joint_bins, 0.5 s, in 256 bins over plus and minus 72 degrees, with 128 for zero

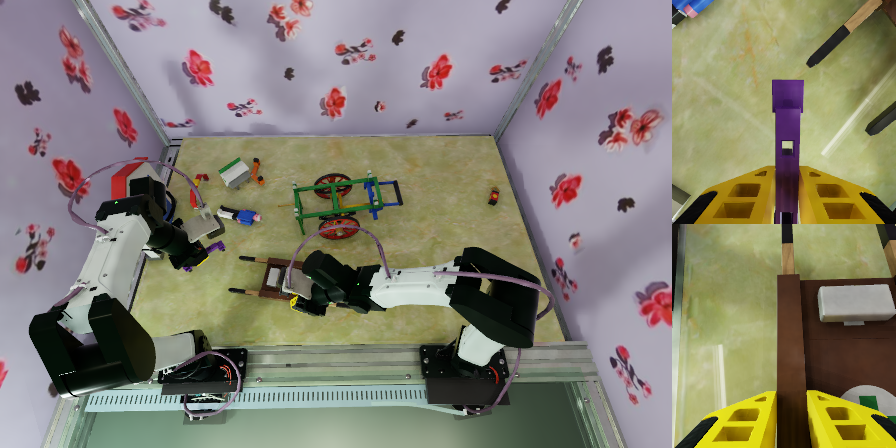R joints 67 97 47 4 -11 -11, 146 90 62, 11 69 -71, 99 -16 0, 17. L joints 11 75 58 -66 14 65, 236 317 131, 16 -21 -96, -80 -60 0, 12. Camera -106 -5 847, 50 -1 -86, -1 -100 0

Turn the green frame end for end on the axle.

128 128 128 128 128 128 0 114 118 102 152 115 64 0
